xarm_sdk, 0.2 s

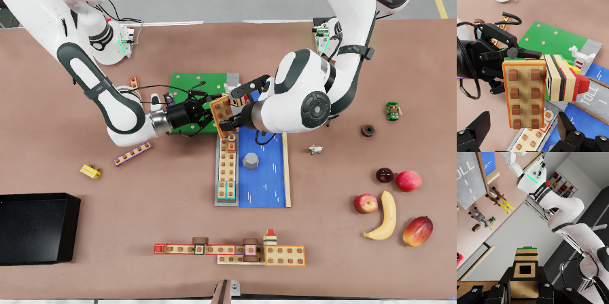R 399 -7 257, -38 93 -3, -64 -24 73, 32. L 479 38 290, -36 -44 -82, -53 82 -20, 84. Camera 855 34 1047, -33 -1 -94, 0 100 -2
right.set_servo_cartesian([399.3, -7.3, 256.7, 92.5, 43.3, -156.1])
right.set_gripper_position(303)
left.set_servo_cartesian([478.5, 38.1, 289.7, -166.1, -32.0, -154.4])
left.set_gripper_position(798)

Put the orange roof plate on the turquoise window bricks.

right.set_servo_cartesian([399.5, -7.5, 256.5, 92.7, 43.2, -155.9])
right.set_gripper_position(3)
left.set_servo_cartesian([468.7, 25.0, 268.8, -165.5, -32.0, -154.0])
left.set_gripper_position(795)
